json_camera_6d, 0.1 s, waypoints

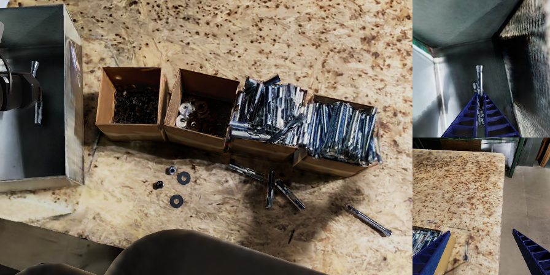R 389 -39 568, 1 -63 77, 100 3 1, 103. L -318 -93 705, 5 -25 97, 100 8 -4, 11. Camera 737, 0 -26 -97
{"right": {"position": [0.389, -0.039, 0.568], "rotation": [0.035, -0.774, -0.632, 0.999, 0.034, 0.013], "gripper": 0.103}, "left": {"position": [-0.318, -0.093, 0.705], "rotation": [0.071, -0.965, -0.254, 0.996, 0.082, -0.035], "gripper": 0.011}}

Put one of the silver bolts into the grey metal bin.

{"right": {"position": [0.389, -0.039, 0.568], "rotation": [0.035, -0.774, -0.632, 0.999, 0.034, 0.013], "gripper": 0.103}, "left": {"position": [-0.319, -0.084, 0.743], "rotation": [0.065, -0.960, -0.273, 0.997, 0.074, -0.022], "gripper": 0.000}}
